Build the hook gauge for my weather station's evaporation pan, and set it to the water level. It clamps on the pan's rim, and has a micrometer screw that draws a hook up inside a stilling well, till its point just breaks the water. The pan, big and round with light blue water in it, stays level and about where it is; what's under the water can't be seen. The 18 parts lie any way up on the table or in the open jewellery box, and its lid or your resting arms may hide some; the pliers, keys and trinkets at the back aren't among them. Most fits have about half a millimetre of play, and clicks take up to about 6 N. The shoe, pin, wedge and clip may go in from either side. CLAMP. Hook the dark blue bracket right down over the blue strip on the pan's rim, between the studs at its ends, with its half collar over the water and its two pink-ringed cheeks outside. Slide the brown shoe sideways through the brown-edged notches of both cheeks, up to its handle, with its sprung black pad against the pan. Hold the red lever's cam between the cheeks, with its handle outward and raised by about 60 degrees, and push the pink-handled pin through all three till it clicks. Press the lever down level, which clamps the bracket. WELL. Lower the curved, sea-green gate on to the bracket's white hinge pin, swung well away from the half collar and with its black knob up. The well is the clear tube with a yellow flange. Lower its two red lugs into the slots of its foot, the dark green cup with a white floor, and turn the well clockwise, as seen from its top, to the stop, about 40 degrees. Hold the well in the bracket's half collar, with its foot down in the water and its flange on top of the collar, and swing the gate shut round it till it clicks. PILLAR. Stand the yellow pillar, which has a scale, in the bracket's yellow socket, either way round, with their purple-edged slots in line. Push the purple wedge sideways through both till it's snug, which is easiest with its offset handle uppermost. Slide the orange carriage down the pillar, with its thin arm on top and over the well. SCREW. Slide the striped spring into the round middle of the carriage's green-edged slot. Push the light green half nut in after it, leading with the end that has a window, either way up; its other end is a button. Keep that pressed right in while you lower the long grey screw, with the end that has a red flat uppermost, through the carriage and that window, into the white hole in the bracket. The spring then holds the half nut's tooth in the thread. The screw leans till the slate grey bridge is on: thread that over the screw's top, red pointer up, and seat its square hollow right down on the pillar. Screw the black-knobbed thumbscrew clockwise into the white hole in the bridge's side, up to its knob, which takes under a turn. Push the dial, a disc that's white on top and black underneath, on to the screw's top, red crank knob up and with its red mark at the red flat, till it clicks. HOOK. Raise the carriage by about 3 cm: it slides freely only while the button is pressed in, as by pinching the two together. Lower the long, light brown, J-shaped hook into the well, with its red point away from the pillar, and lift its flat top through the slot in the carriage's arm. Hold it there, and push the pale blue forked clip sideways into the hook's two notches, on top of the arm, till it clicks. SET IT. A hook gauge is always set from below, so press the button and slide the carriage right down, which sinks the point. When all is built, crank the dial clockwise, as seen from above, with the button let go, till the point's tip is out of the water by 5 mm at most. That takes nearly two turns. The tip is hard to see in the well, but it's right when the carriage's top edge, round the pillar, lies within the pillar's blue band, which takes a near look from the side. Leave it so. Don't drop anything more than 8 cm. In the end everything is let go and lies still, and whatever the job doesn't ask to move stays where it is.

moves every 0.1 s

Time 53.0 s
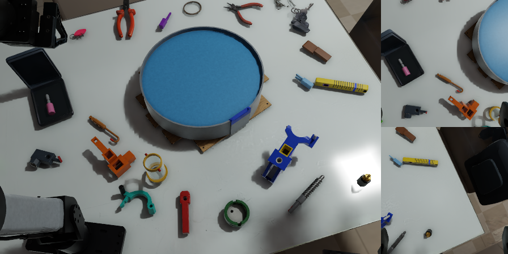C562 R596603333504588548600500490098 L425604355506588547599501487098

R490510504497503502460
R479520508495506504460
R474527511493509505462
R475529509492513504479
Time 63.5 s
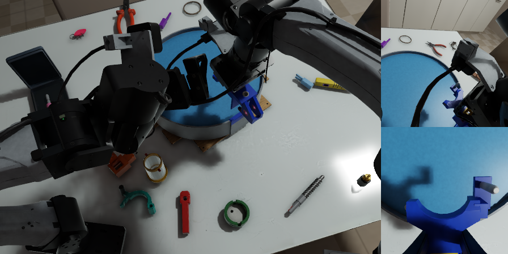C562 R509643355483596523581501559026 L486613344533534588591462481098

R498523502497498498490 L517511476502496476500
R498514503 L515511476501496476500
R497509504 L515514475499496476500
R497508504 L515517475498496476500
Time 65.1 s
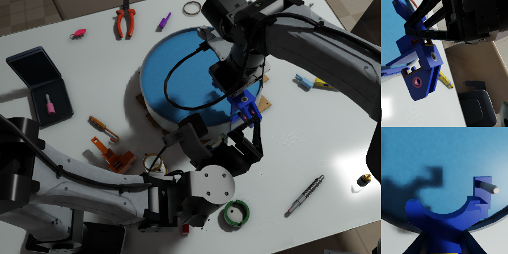C562 R509648355484597520580501560026 L512644329544521587557418491098

L510511513
L512507510498500498500
L512502509
L511501508499500498500
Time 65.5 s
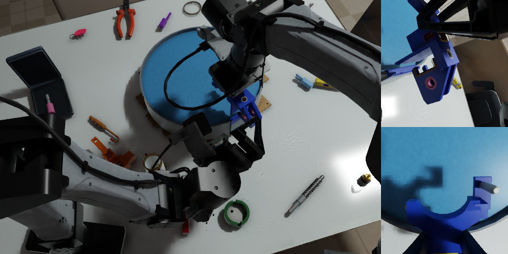C562 R509648355484597520580501560026 L513649332543524587559419493098

L510500508
L510500508
L510499508499500498500
L510499508
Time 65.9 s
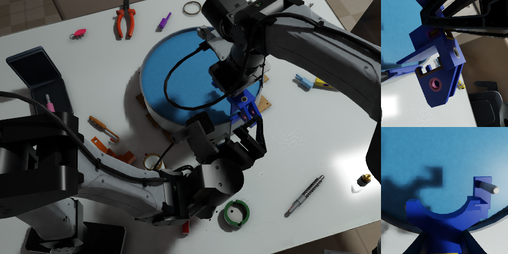C562 R509648355484597520580501560026 L514651333543525587559420494098

L509497506
L507497504
L506495504
L506494504
L506494504
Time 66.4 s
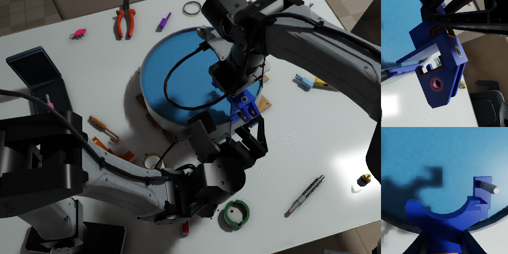C562 R509648355484597520580501560026 L515652334543525587559420494098

L506494504
L505495503
L503497501
L501499500
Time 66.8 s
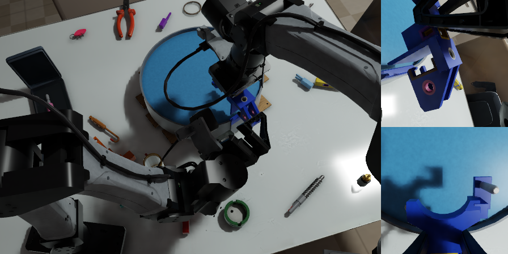C562 R509648355484597520580501560026 L516651335543524587558419494098

L501499500
hold
R499503501
R499507502
R500511501
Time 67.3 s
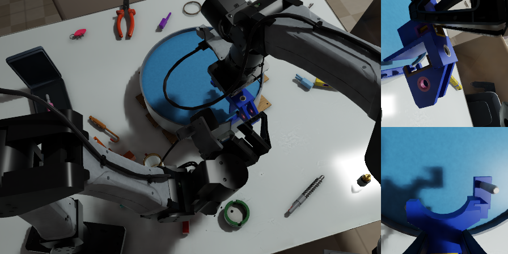C562 R508649356483596521580501560026 L516651335544524587558418494098

R501514499
R504516495
R506520492497500498490
R507519491496500498490
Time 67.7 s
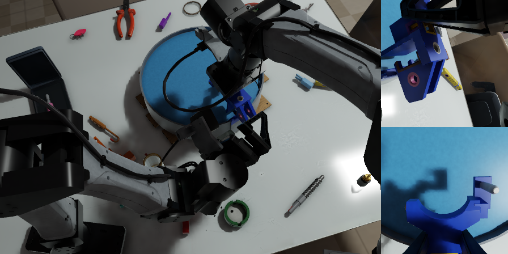C562 R507651357482596523580501560026 L516651335544524587558418494098

R507517491497500498490
R506515493497500498490
R506515493497500498490
R506512493497500498490
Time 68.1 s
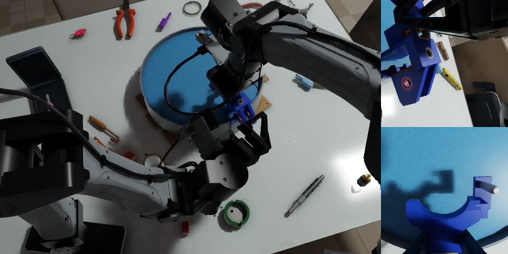C562 R507653357482596523580501560026 L516651335544524587558418494098

R506511492497500498490
R506510493497500498490
R506510493497500498490
R506510493497500498490
R506510493497500498490
R506510493497500498490
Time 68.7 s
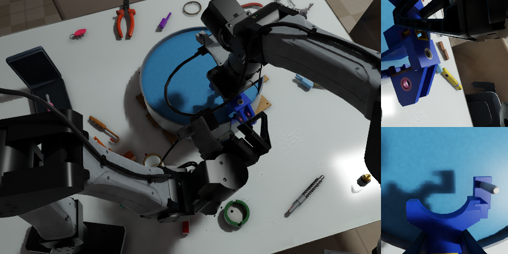C562 R507653357482596523580501560026 L516651335544524587558418494098

R506510493497500498490
R506510493497500498490
R506510493497500498490
R506510493497500498490
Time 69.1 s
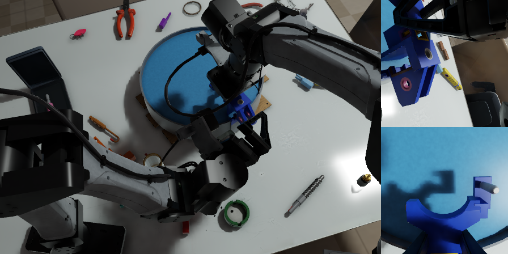C562 R507653357481595523580501560026 L516651335544524587558418494098

R506510493497500497490
R506510493496500497490
R506503493496500497490
R506496493497500497490
R504489495497500498490
R502481498
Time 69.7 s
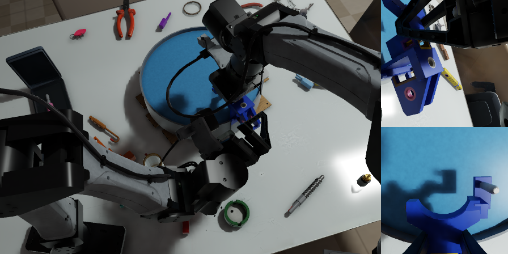C562 R509653355484597520580501560026 L516651335544524587558418494098

R499473503
R499469503
R498479504
R496488507503500502490
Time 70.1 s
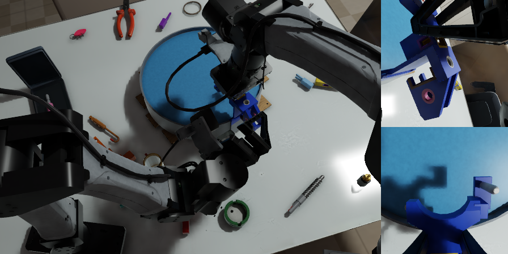C562 R510649354486597517580501560026 L516651335544524587558418494098

R494493508504500503490
R494495508504500503490
R496496506502500502490
R498496503
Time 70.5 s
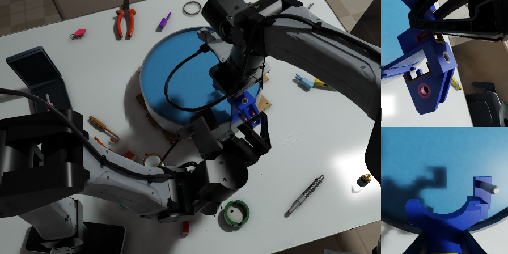C562 R509650355485597519580501560026 L516651335544524587558418494098

R497495504
R498494504
R498494504
R498493504
R498493504
R497493504
R497493504
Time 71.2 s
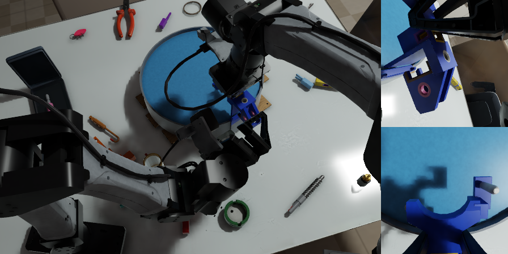C562 R509649355484597519580501560026 L516651335544524587558418494098

R498495503
R499497501
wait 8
R500503500
R500507500
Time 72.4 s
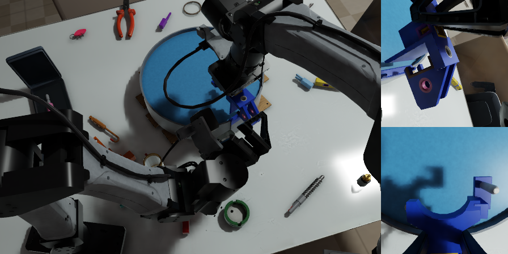C562 R509648356483597520580501560026 L516651335544524587558418494098

R500511499
R502515497
R504515494
R504515494
